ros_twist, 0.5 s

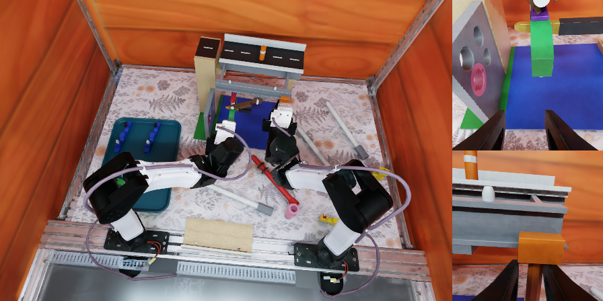R 419 -127 240, 99 -11 13, -12 -99 9, 21. L 353 50 139, 91 -4 -40, -7 -100 -6, 34. Camera -135 19 940, 47 2 -88, 8 -100 2

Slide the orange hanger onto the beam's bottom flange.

right_twist: {linear: {x: 0.002, y: 0.023, z: -0.003}, angular: {x: 0.00, y: 0.01, z: 0.01}}
right_gripper: {position: 0.021}
left_twist: {linear: {x: 0.000, y: 0.000, z: 0.000}, angular: {x: 0.00, y: 0.00, z: 0.00}}
left_gripper: {position: 0.035}
